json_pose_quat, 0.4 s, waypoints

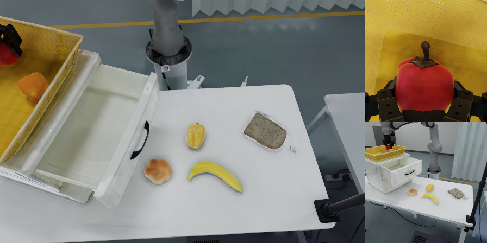R 339 -493 385, -3 -2 -100, 19 98 -3, 56. Camera 939 -54 862, -50 5 -87, 16 99 -3
{"arm": {"position": [0.339, -0.493, 0.385], "rotation": [0.016, -0.097, -0.995, 0.012], "gripper": 0.056}}

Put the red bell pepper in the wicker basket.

{"arm": {"position": [0.341, -0.484, 0.378], "rotation": [0.001, -0.084, -0.996, 0.003], "gripper": 0.080}}
